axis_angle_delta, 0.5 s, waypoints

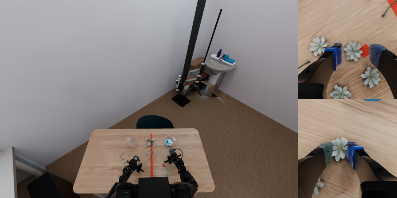R 347 -171 11, 59 23 -77, 36 -93 0, 22. L 281 119 40, 56 -32 -77, -48 -88 1, 42. Camera -94 13 1249, 69 0 -72, -1 -100 -2

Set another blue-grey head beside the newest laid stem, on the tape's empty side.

right position: -0.4 2.7 2.6; rotation: 0.02 -0.03 1.00 6.6; gripper: 1.1
left position: 0.3 0.2 -2.4; rotation: -0.36 -0.91 -0.21 0.7; gripper: 4.2
